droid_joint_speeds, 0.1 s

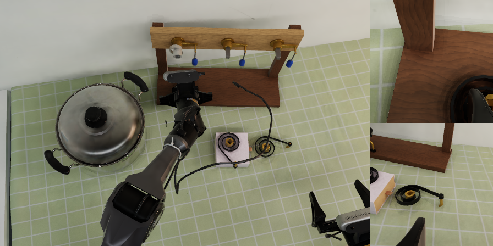R joints 7 -1 1 -6 23 2, 172 -289 153, 94 5 -34, 9 -99 8, 100. L joints -38 138 -107 56 31 -72, 537 7 37, 72 -4 -69, -7 -100 -1, 20. Camera 95 74 987, 33 -5 -94, -15 -99 0

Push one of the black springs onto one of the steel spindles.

[0.00, 0.00, 0.00, 0.00, 0.00, 0.00, 0.00, -0.01, -0.02, -0.09, -0.20, 0.10, 0.20, 1.00]
